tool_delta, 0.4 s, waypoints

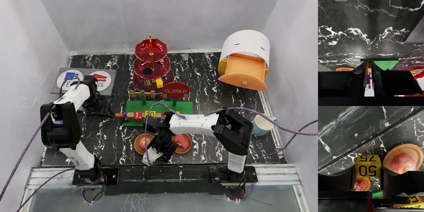R -5 912 289, -19 91 -36, -87 1 50, 54. L -267 891 475, 9 100 2, 2 -2 100, 5. Camera 940, -2 86 51, 100 2 0

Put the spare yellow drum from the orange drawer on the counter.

R501500500500501500522 L500500500500500500499
